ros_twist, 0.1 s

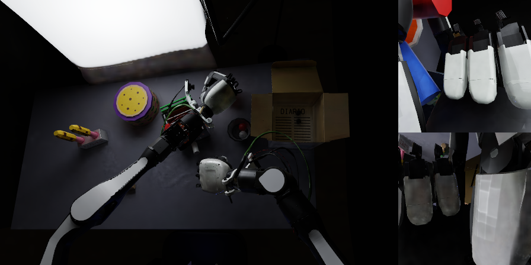R 345 -171 121, -34 6 -94, -15 -99 -1, 19, tips 40 94 67, 43 49 71, 22 73 5, 37 71 -9, 48 71 -25. L 654 -151 121, 43 -11 -90, 35 -89 28, 17, tips 44 -92 69, 44 -48 71, 22 -72 11, 34 -72 -3, 47 -70 -18. Camera 312 -245 867, 22 19 -96, 0 -98 -20

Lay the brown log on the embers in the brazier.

right_twist: {linear: {x: 0.000, y: 0.000, z: 0.000}, angular: {x: 0.00, y: 0.00, z: 0.00}}
right_gripper: {position: 0.026}
right_thumb: {thumb_x: 0.000, thumb_y: 0.000, thumb_z: 0.000}
right_index: {index_x: 0.000, index_y: 0.000, index_z: 0.000}
right_middle: {middle_x: 0.000, middle_y: 0.000, middle_z: 0.000}
right_ring: {ring_x: 0.000, ring_y: 0.000, ring_z: 0.000}
right_little: {little_x: 0.000, little_y: 0.000, little_z: 0.000}
left_twist: {linear: {x: -0.003, y: 0.004, z: -0.013}, angular: {x: 0.03, y: 0.01, z: 0.00}}
left_gripper: {position: 0.025}
left_thumb: {thumb_x: 0.000, thumb_y: 0.000, thumb_z: 0.000}
left_index: {index_x: 0.000, index_y: 0.000, index_z: 0.000}
left_middle: {middle_x: 0.000, middle_y: 0.000, middle_z: 0.000}
left_ring: {ring_x: 0.000, ring_y: 0.000, ring_z: 0.000}
left_little: {little_x: 0.000, little_y: 0.000, little_z: 0.000}
